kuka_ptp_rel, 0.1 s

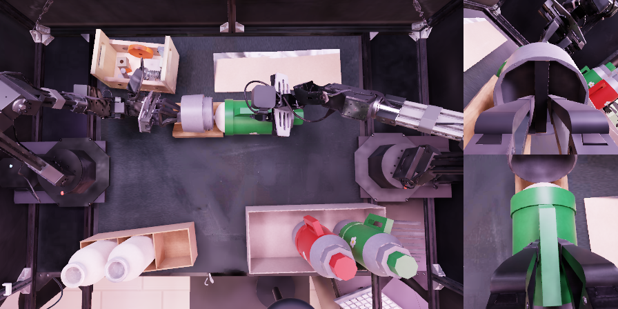R joints -28 -2 34 47 25 -67, 150 -59 124, 0 67 -74, 100 1 1, 14. L joints 54 19 60 60 -83 -56, 149 125 107, -5 -100 -2, -70 2 71, 13. Camera -13 -3 857, 7 0 -100, -2 -100 0

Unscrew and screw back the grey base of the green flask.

R: PTP_REL {A1 -0.33, A2 -1.33, A3 -0.18, A4 -1.50, A5 1.13, A6 1.61}
R: GRIP(0.0)
L: PTP_REL {A1 0.49, A2 -1.55, A3 0.41, A4 0.55, A5 0.58, A6 -1.24}
L: GRIP(0.0)
